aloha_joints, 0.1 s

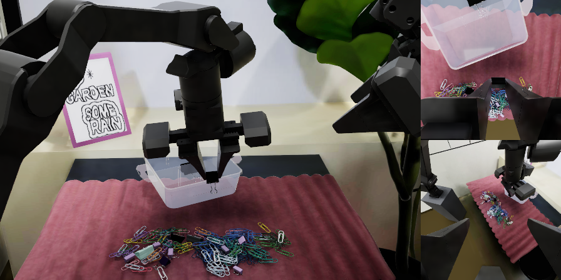R joints -8 45 67 -64 -7 -6, 136 -138 272, 42 61 -67, 82 -57 0, 86. L joints 5 123 111 -68 -1 -40, 327 -11 90, 13 -11 -99, -8 -99 10, 16. Camera -287 76 462, 88 -12 -45, -14 -99 0
[0.081, 2.153, 1.945, -1.191, -0.011, -0.698, 0.18, -0.137, 0.794, 1.167, -1.112, -0.130, -0.111, 1.00]

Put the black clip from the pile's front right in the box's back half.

[0.203, 2.183, 1.979, -1.102, -0.015, -0.807, 0.00, -0.137, 0.794, 1.167, -1.112, -0.130, -0.111, 1.00]
